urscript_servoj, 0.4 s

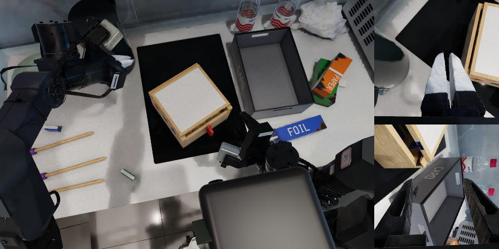R joints 53 98 -13 -72 -48 -68, 304 -144 161, 91 9 -41, 42 -23 88, 47. L joints -18 117 -114 28 -23 31, 512 104 229, 46 -62 -64, -82 -57 -4, 0. Camera 162 40 743, 29 -7 -96, -24 -97 0
servoj([0.9221, 1.7100, -0.2345, -1.2653, -0.8372, -1.1878]) # right
rq_move(136) # right
servoj([-0.3167, 2.0378, -1.9950, 0.4823, -0.4002, 0.5375]) # left
rq_move(255) # left

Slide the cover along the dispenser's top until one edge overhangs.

servoj([1.0098, 1.8280, -0.2991, -1.3015, -0.8781, -1.2978]) # right
rq_move(138) # right
servoj([-0.3706, 2.1937, -2.1356, 0.5117, -0.4313, 0.5792]) # left
